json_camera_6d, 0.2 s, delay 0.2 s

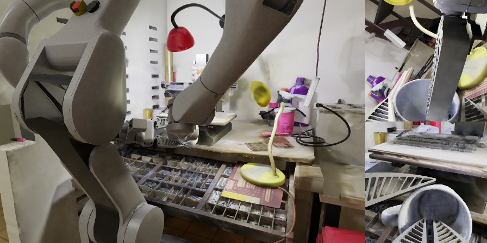R 6 56 917, 3 21 98, 100 0 -3, 5. L 0 45 917, 97 4 24, 5 94 -34, 83. Camera 320, -1 -98 -21
{"right": {"position": [0.006, 0.056, 0.917], "rotation": [0.004, -0.977, 0.213, 0.999, -0.003, -0.033], "gripper": 0.005}, "left": {"position": [0.000, 0.045, 0.917], "rotation": [0.241, -0.347, -0.906, 0.051, 0.937, -0.345], "gripper": 0.083}}

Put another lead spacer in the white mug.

{"right": {"position": [0.009, 0.054, 0.926], "rotation": [0.006, -0.979, 0.206, 0.999, -0.002, -0.039], "gripper": 0.002}, "left": {"position": [0.000, 0.045, 0.918], "rotation": [0.241, -0.348, -0.906, 0.052, 0.937, -0.346], "gripper": 0.043}}
